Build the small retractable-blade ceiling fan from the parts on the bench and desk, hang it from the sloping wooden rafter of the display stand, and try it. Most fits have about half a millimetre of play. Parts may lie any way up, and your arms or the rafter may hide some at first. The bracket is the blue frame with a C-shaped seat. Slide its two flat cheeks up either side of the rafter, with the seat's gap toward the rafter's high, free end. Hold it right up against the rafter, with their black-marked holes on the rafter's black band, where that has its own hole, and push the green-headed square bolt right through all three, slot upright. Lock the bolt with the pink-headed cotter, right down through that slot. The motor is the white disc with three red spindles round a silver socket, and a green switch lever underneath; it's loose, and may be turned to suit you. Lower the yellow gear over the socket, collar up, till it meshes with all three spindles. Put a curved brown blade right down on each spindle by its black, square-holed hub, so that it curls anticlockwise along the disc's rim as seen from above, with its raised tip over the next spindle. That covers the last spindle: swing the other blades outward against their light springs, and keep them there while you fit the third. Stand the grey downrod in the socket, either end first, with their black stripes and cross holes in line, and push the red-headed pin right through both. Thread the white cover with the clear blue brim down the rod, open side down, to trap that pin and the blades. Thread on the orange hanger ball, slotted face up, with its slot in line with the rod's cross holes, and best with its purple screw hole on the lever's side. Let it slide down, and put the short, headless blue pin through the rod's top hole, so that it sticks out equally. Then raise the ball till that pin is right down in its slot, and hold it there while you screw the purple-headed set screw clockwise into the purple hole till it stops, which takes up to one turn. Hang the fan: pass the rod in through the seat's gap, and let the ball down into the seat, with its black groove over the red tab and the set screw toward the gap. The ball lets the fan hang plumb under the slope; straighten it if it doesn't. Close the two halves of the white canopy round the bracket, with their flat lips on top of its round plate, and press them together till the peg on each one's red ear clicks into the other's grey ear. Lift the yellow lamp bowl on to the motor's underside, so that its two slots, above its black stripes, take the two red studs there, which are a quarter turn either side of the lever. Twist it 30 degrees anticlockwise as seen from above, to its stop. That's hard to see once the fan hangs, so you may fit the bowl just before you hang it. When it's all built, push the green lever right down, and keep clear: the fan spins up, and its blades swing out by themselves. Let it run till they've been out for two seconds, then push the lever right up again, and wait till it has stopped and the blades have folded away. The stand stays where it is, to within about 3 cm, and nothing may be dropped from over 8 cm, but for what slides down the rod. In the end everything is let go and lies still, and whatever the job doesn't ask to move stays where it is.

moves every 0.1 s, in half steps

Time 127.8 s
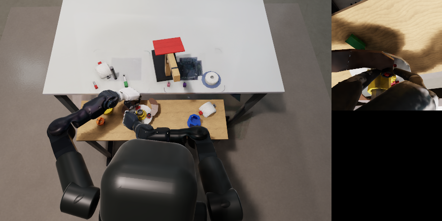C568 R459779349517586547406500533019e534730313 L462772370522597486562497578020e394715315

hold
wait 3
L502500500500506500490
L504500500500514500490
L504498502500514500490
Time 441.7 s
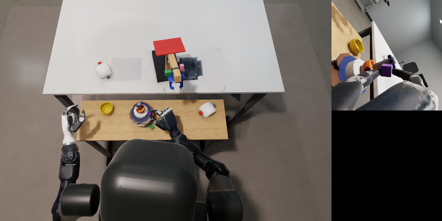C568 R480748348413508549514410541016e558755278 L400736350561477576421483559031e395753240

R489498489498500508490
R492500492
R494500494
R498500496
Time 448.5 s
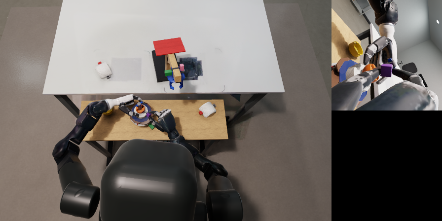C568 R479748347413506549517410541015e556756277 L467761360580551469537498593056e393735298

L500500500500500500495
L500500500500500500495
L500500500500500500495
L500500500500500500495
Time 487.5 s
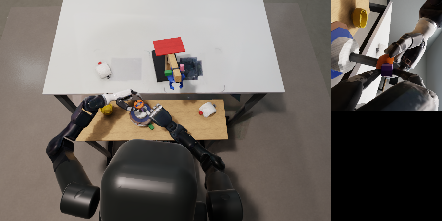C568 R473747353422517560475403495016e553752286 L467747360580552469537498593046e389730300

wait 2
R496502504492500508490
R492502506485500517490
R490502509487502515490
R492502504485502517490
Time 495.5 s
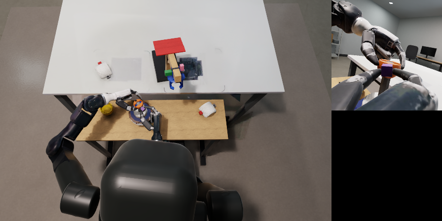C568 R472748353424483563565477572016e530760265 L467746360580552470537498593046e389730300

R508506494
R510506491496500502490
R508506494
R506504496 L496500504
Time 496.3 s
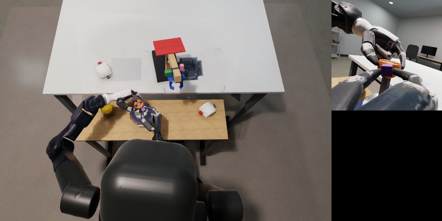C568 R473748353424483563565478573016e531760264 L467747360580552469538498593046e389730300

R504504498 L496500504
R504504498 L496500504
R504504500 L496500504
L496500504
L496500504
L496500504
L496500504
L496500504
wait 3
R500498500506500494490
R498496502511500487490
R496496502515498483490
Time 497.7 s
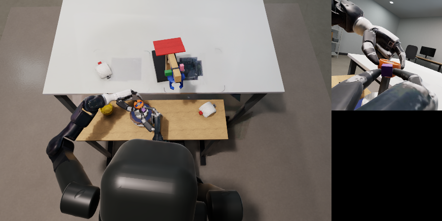C568 R473748352424484563565474571016e531760264 L467747360580552469537498593046e389730300

R494496502515498481490
R494496502521498475490
R494496504524498471490
R494496504526496471490
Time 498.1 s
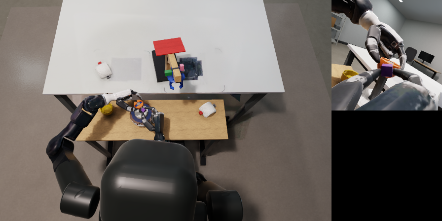C568 R473748352422488561559454566016e535760268 L467747360580552469537498593046e389730300

R496496504526496471490
R498498506526496469490
R500498508526498469490
R500496508526498469490
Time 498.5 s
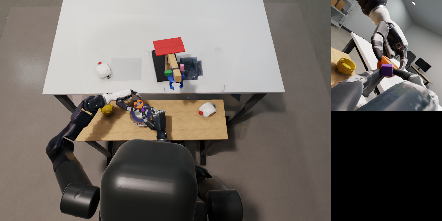C568 R473748353419494559547432557016e539758274 L467747360580552469537498593046e389730300

R498496506526498469490
R498496506526498469490e515492523
R500498508526500469490e513492519
R500498508524500471490
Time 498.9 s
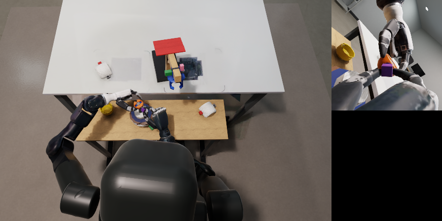C568 R473748353418502558530415544016e543757278 L467747360580552469537498593046e389730300

R500494508526498471490
R496490508521498481490
R493490510513498489490
R494490508508500496490
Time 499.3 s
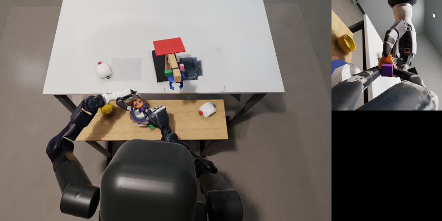C568 R472748354418505557519408535016e545755281 L466746361580552470536498593046e389730300

R496490506e492500500 L502502496
R496490504e492502496 L504502496
R496492502 L504502494
R496494502 L504502494
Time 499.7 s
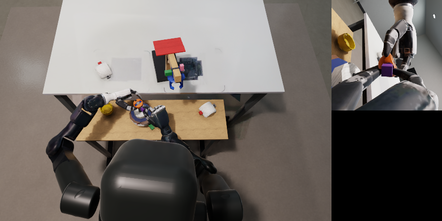C568 R472748354418505557518408534016e544756281 L466746361580552470536497593046e389729300

R496494502 L504502496
R496492502 L502502496
R496494502 L502502496
R498494502 L504502496
R498494500 L504500496
R498496500 L502500496
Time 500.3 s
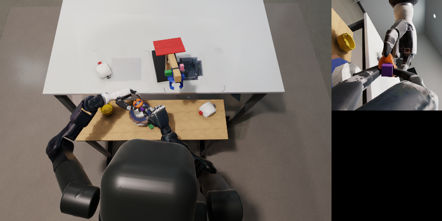C568 R472748354418505557518408534016e544756281 L466746361580552471536497593046e389729300

R498496500 L504500496
R498496500 L502500496
R498496500 L502498498
L502498498
L502500498
hold
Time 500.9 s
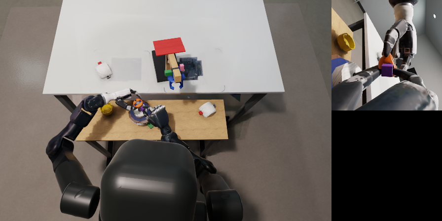C568 R472748355418505557518408534016e544755281 L466746361580552471536497593046e389729300

L502500496
L502500496
hold
hold
L502500498
L502500498
L504500498
L504500496
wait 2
R502498500506500492490
R504500502513500483490
R504498504517500481490
R504496504517500481490
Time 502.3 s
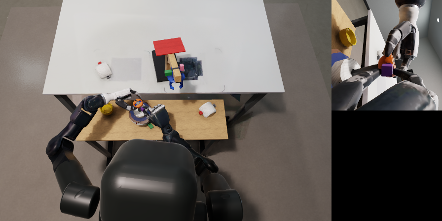C568 R472748354419509557508404526016e546755283 L466746361580552471536497593046e389730300

R502498504517500481490
R502498504517500481490
R504500504517500481490
R504498504517500481490e510496505
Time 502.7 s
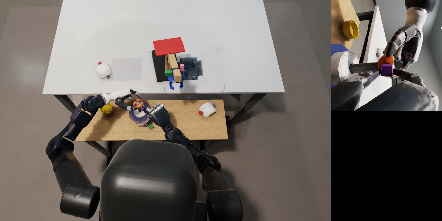C568 R472748355420512558495401514016e549753286 L466746361580552471536497593046e389730300

R504498504517500481490e510498503
R502498502515500483490
R504500502509502489490
R504500502
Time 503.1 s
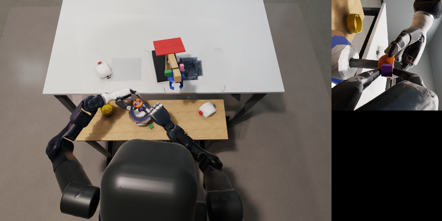C568 R472748355421515559486401506016e550752287 L466746361580552471536497593046e389730300

R504500502
hold
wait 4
R500502502494500506490
R498506500489500511490
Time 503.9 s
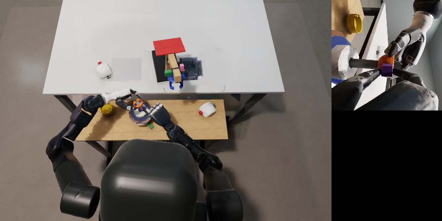C568 R472748355420515559487401507016e550752286 L466746361580552471536497593046e389730300

R496504500485500515490
R496504502487502515490
R498504500483502519490
R498504500479502523490 L502498498
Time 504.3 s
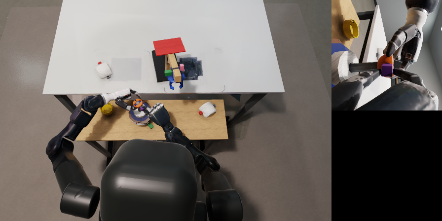C568 R471748355419511558498401517016e547754284 L466747361580552471535497594046e389730300

R498506500479502523490 L504498498
R496506500477502523490 L504498496
R496506500477500523490 L504498496
R496506498477500523490 L504498496
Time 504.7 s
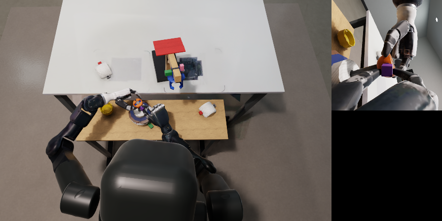C568 R471748355418506557514406530016e543755281 L466746361580552471535497594046e389730300

R496506498487500513490 L504498496
R496506498494500504490 L504498496
R496506498 L504498496
R496506498 L504498496
R498504498 L504498496
R498504500 L504498496
R498506500 L504498496
R498506498 L504498496
R498504498 L504498496
R498504500 L504498496
R498506500 L504498496
R498504500 L504498496
R498504500 L504498496
R500504500498504502490 L504498496
R500504500498508504490 L504498496
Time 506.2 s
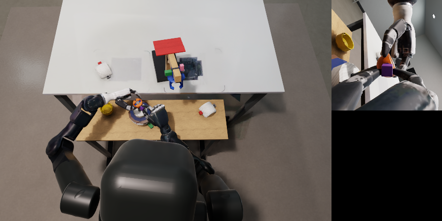C568 R471748355419504558519408533016e541756280 L466747361580552471535497594046e389729300

R500504498498510508490 L504498496
R498504498498510508490 L504498496
R498504498494504508490 L504498496
R498502498492500508490 L504498496
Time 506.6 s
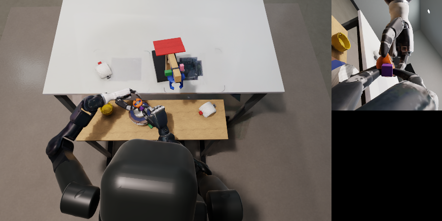C568 R471748355421501562525409533016e538757278 L466746361580552471535497594046e389730300

R498502498490498509490 L504498496
R498502498491498511490 L504498496
R496504496491498511490 L504498496
R496504496490498509490 L504498494
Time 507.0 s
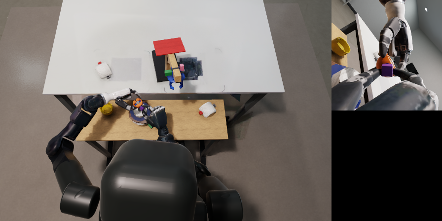C568 R471748355421500561530413538016e537757277 L466746362580552471535497594046e389729300

R496504496490498509490 L504498494
R496504496490498509490 L504500496
R496504496490496509490 L504500496
R496504496490496509490 L504500496
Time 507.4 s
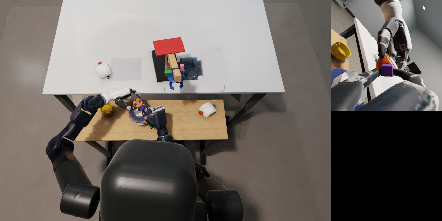C568 R471748355420499560534417543016e536757276 L466746361580552471535497594046e389729300

R498504498492502508490 L504498496
R500502500492506508490 L504500496
R498502498492506508490 L504500496
R498502498492506506490 L504500496
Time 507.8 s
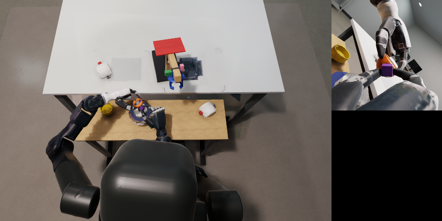C568 R471748355422497562539420546016e534758274 L466746361580552471535497594046e389729300

R498502498492506506490 L504500496
R498504498492504506490 L504500496
R498504498492502508490 L504500496
R496502498492498508490 L502500496
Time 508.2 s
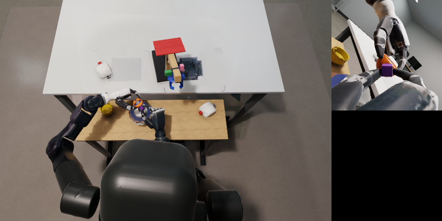C568 R471748355424496565544424548016e532758272 L466746361580552471535497594046e389729300

R496504496492496508490 L502500496
R494504496492496508490 L502500496
R496504496492496506490 L504500494
R498506496492496506490e506500502 L504500494
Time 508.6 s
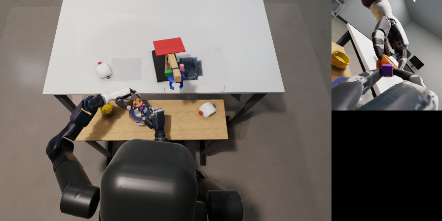C568 R471748355423495564548429552016e532758271 L466746361580552471535497594046e389729300

R498506496494496504490e508500504 L504500496
R498504498 L502500496
R498504500
R496504500
R496502498
R496504498
R498504500
R496504498
R496504500
R496504500
R498504498
R498504498
R496504498
R496504500492500504490 L502498496
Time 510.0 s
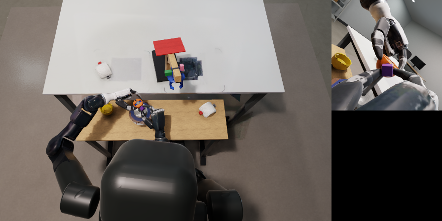C568 R471748355423494563549431553016e532759271 L466746361580552471535497594046e389730300

R494502498489500511490
R494504498485500515490
R494504498485500515490 L502500496
R494504496485500515490 L502500496
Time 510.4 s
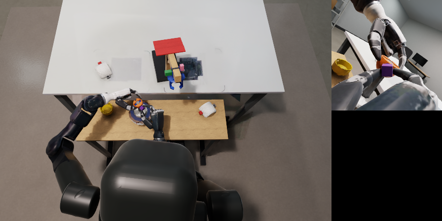C568 R471748355424492564555440558016e530759269 L466746361580552471535497594046e389729300

R496506496485500515490 L502500496
R496504496490500509490e498500496 L502500496
R496504496e504500502 L502500496
R496504496 L502500496
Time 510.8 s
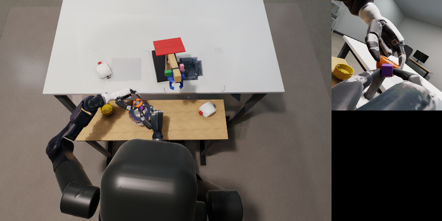C568 R471748355425491565559447561016e529759268 L466746361580552471535497594046e389729300

R496504498 L502500496
R496504498 L502498496
R496504498 L502500496
R496504498 L502500496
R496504498 L502500496
R496504498 L502500496
R496504498 L502500496
R496504498 L502498498
R496504498 L502500496
R496504498 L502500496
R496504498490498509490 L502500496
R496504498483498517490
R494504496481498521490 L502500496
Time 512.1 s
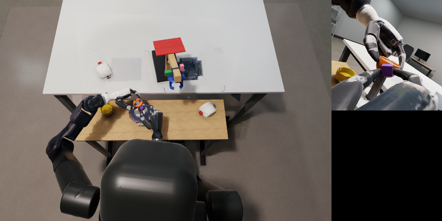C568 R471748355425490565562455564016e528759267 L466746361580552471535497594046e389729300

R494504496479500521490 L502500496
R494504496479500521490 L502500496
R494504494479500521490e491500488 L502500496
R496504494479500521490e494500492 L504500496
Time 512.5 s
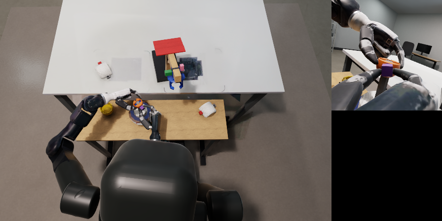C568 R471748355427487567568475569016e525759264 L466746361580552471535497594046e389729300

R496502496481500519490 L504500496
R498502496489500513490 L502498496
R496504496 L502498496
R496504496 L502498496
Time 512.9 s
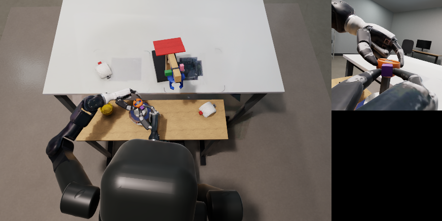C568 R471748355429487569570484570016e524759263 L466746361580552471535497594046e389730300

R496504496 L502500496
R498504498 L502500496
R498504498 L502498496
R496504498 L502498496
R496504496 L502500496
R498506496 L502500496
R498504498 L502500496
R496504498 L502500496
R496504496 L502498496
R498504498 L502498496
R504500496 L502498496
R510496493 L502500496
R508498494
R506500496
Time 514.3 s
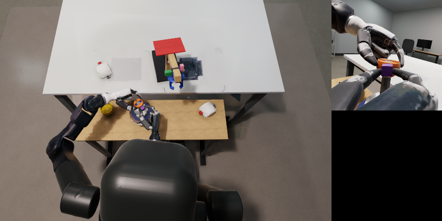C568 R472748354428487568570484570016e525759262 L467746361581551471536497593046e389730300

hold
L496502500
L496502500
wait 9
R498496502500500502490
R496494504
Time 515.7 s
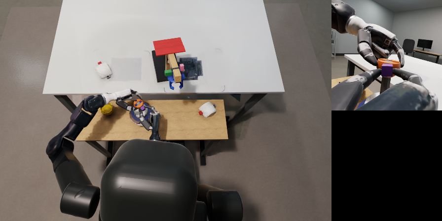C568 R471748354428487568569485570016e525760262 L467746360580552470537497593046e389730300

R496494504
R498494504
R498494504
R498494504
R498494504
R498494502
R498496502
R498496502
R498496502
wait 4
R500498498500500502525
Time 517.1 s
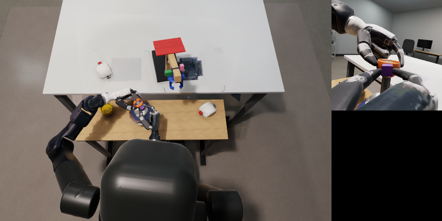C568 R471747355428487568569485570016e524759262 L466746361580552471536497593046e389729300

R500500498500500502525
R500498500500500500514
R502516500496500496505 L496496506
R504518498 L496498506
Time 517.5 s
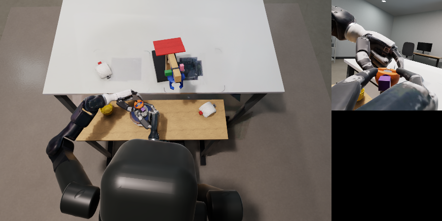C568 R470744355428484568569485570029e524759263 L467747360580552469538498593046e389730300

R504514498 L496498506
R502512498 L496498506
R500508498 L498498506
R500506500 L498498504
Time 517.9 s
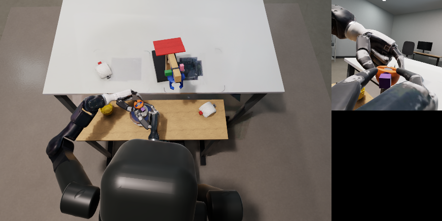C568 R470745355428485568569485570029e524759263 L467747360580552469538498593046e389730300

hold
hold
hold
R500500498511500489500
R500502498521500477500
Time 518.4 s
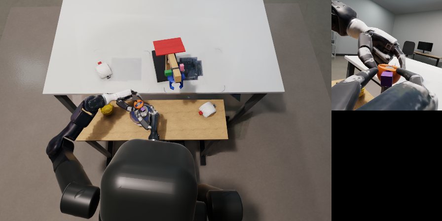C568 R470746354427486567568479570030e525759263 L467747360580552469537498593046e389730300

R504502500526500471500
R504496504528498468500
R504496506528500468500
R508494508528500470500
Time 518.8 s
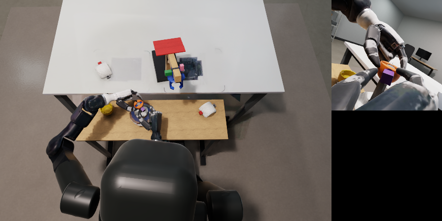C568 R470747354424491565560453564030e530759268 L467747360580552469537498593046e389730300

R506494506528498470500
R504494504530498470500
R504496506530500470500
R502496506528500470500
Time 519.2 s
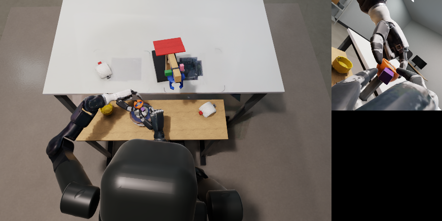C568 R470747354422495563547430553030e535758273 L467747360580552469537498593046e389730300

R502494504528498470500
R502494504528498470500
R504494506528498468500e517494519
R504494506528500468500e515494517
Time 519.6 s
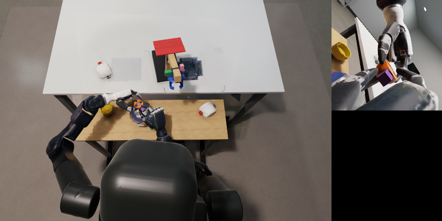C568 R470747353421500561529412538030e539757278 L467747360580552469537498593046e389730300

R504498506527500473500
R502498504528500470500
R504494506528500470500
R504492506528498470500
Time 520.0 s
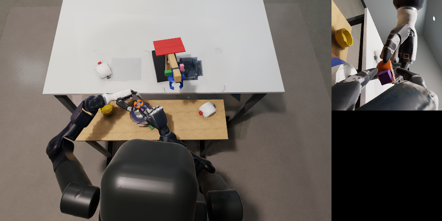C568 R470747353421506561510403522030e543755282 L467747360580552469537498593046e389730300

R504492506530498470500
R504492506530498470500e519490517
R504494504528498468500e517492513
R502496504525500473500
